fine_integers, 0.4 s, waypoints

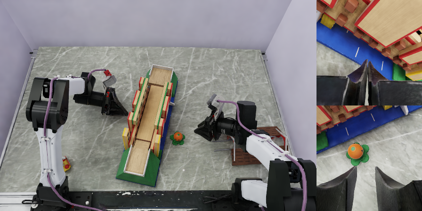R 254 -178 93, 44 79 -42, 81 -55 -20, 28. L 342 102 61, -11 -98 -15, -80 0 59, 0. Camera -189 9 974, 52 -4 -85, -2 -100 3
25368,-17815,9261,-20192,-9088,-11339,2805,34165,10198,6116,15265,-8746,5968,0

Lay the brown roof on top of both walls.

22054,-25171,9518,-26220,-4504,-9253,3000,33995,10200,6007,15273,-8695,5834,0
